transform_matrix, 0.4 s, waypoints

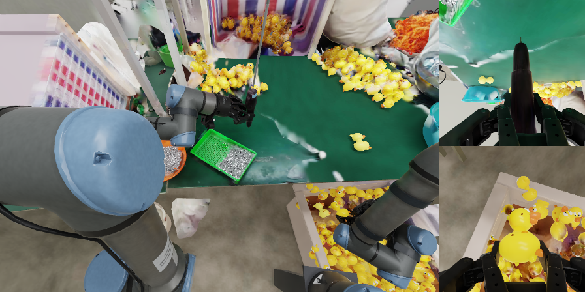R 307 -477 -195, 39 27 -88, 55 -84 -1, 52. L 572 -16 169, 29 -79 -54, 94 35 -1, 33. Camera 76 0 760, 49 12 -86, 13 -99 -7
right matrix: 0.740 0.549 0.388 0.307 0.480 -0.836 0.268 -0.477 0.471 -0.012 -0.882 -0.195; gripper: 0.052
left matrix: -0.192 0.938 0.288 0.572 0.502 0.347 -0.793 -0.016 -0.843 -0.008 -0.537 0.169; gripper: 0.033

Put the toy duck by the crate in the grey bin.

right matrix: 0.740 0.549 0.389 0.311 0.484 -0.836 0.260 -0.502 0.468 -0.004 -0.884 -0.314; gripper: 0.011
left gripper: 0.000
